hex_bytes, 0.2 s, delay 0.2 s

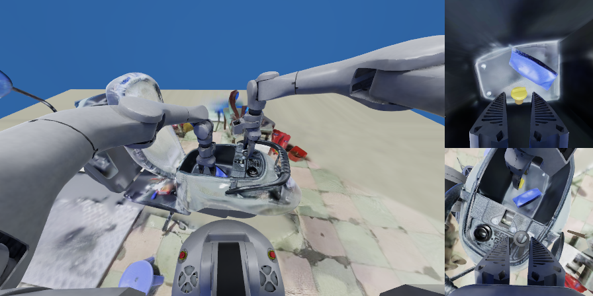R 138 515 504, 0 100 -1, -22 1 98, 55. L -93 672 452, -3 100 -9, 95 0 -32, 71. Base. Camera 1270, 0 70 72, 100 0 0

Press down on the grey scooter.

7FF8138167F37FF8008977F28038948078018066F8800800800
